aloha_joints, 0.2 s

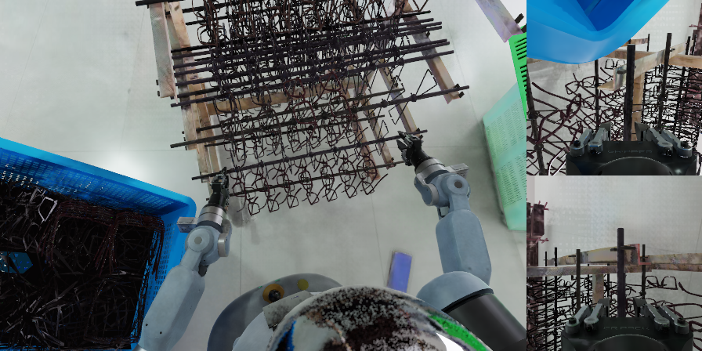R joints -81 64 60 95 120 -11 28, 446 -572 458, 83 -21 -52, -52 8 -85, 32. L joints 49 -63 13 -101 -125 -21 -25, 527 14 452, 78 -38 -50, 51 -8 86, 33. Camera 122 37 1389, 35 -13 -93, -35 -94 0
[0.864, -1.091, 0.234, -1.769, -2.174, -0.371, -0.428, 0.32, -1.406, 1.121, 1.042, 1.664, 2.087, -0.197, 0.492, 0.31]

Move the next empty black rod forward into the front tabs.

[0.875, -1.079, 0.230, -1.799, -2.181, -0.376, -0.434, 0.33, -1.424, 1.124, 1.054, 1.685, 2.094, -0.202, 0.501, 0.32]
